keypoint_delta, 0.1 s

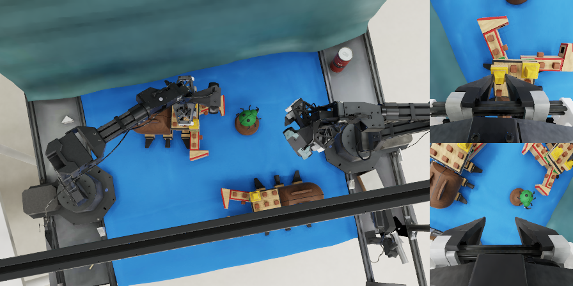R 227 1127 271, -34 94 1, -63 -23 75, 55. L -83 1259 393, 17 97 14, -1 15 -99, 20. Camera 1399, 0 98 21, 100 0 0

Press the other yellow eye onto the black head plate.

R498507500511503499504503505 L500500500502497521501503481
